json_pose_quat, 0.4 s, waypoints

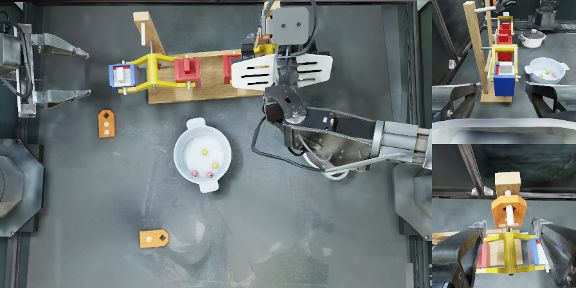R 256 -93 213, 81 6 -58, 7 -100 -1, 58. L 199 236 184, 9 -90 -43, -99 -10 -1, 58. Camera -2 -9 857, 12 1 -99, 1 -100 -1
{"right": {"position": [0.256, -0.093, 0.213], "rotation": [0.020, -0.888, -0.031, -0.458], "gripper": 0.058}, "left": {"position": [0.199, 0.236, 0.184], "rotation": [0.356, 0.626, -0.567, 0.398], "gripper": 0.058}}

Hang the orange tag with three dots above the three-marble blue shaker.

{"right": {"position": [0.254, -0.092, 0.217], "rotation": [0.020, -0.888, -0.032, -0.458], "gripper": 0.059}, "left": {"rotation": [0.356, 0.626, -0.568, 0.399], "gripper": 0.059}}
